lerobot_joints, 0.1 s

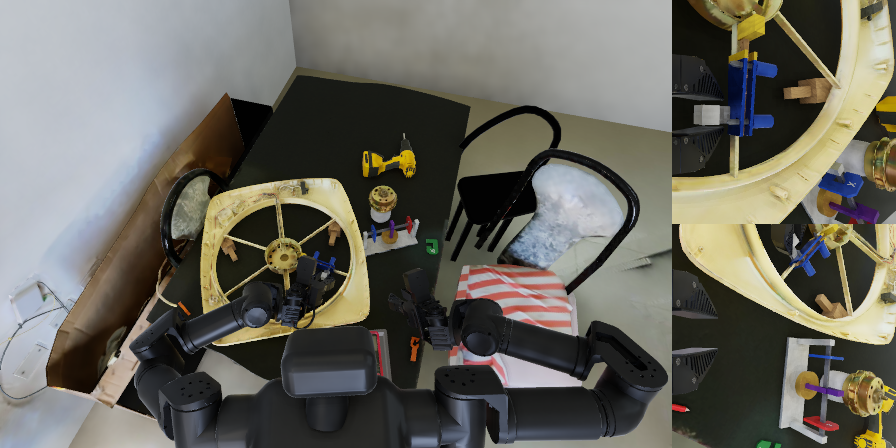R joints -50 -96 64 -156 -110 22 -47, 350 -204 150, 62 22 -75, 34 -94 0, 29. L joints -47 44 -65 -123 95 34 62, 465 13 69, 66 -27 -70, -38 -93 1, 26. Camera -105 -22 1185, 57 -1 -82, -4 -100 -2
{"right_j1.pos": -49.9, "right_j2.pos": -96.1, "right_j3.pos": 63.7, "right_j4.pos": -156.4, "right_j5.pos": -109.7, "right_j6.pos": 21.7, "right_j7.pos": -46.6, "right_grip.pos": 27, "left_j1.pos": -46.8, "left_j2.pos": 44.4, "left_j3.pos": -64.9, "left_j4.pos": -123.3, "left_j5.pos": 94.6, "left_j6.pos": 34.2, "left_j7.pos": 62.1, "left_grip.pos": 25}

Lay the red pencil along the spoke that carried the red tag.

{"right_j1.pos": -48.4, "right_j2.pos": -101.7, "right_j3.pos": 66.9, "right_j4.pos": -159.6, "right_j5.pos": -108.1, "right_j6.pos": 17.2, "right_j7.pos": -47.2, "right_grip.pos": 28, "left_j1.pos": -46.8, "left_j2.pos": 44.4, "left_j3.pos": -64.9, "left_j4.pos": -123.3, "left_j5.pos": 94.6, "left_j6.pos": 34.2, "left_j7.pos": 62.1, "left_grip.pos": 25}
